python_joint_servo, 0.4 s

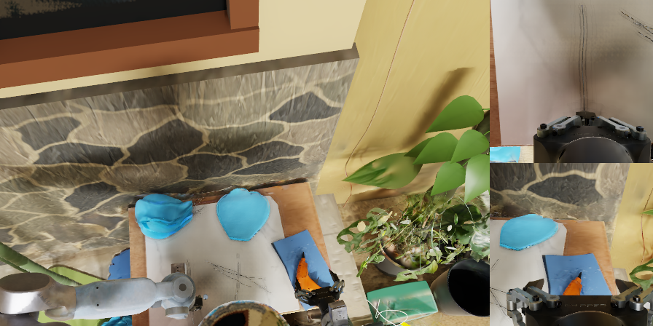R joints -112 78 32 124 7 -15 -2, 295 -222 108, 80 10 -59, 13 -99 1, 103. L joints -1 -42 84 -114 -133 5 -59, 239 162 12, 0 -1 -100, 2 -100 1, 1. Camera 22 -5 1384, 47 -3 -88, -9 -100 -1
right.servo_j([-1.958, 1.370, 0.560, 2.157, 0.127, -0.270, -0.031])
right.gripper.move(0.103)
left.servo_j([-0.013, -0.728, 1.471, -1.985, -2.325, 0.089, -1.032])
left.gripper.move(0.001)

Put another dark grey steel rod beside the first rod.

left.servo_j([-0.038, -0.725, 1.455, -2.024, -2.354, 0.095, -1.071])
left.gripper.move(0.014)
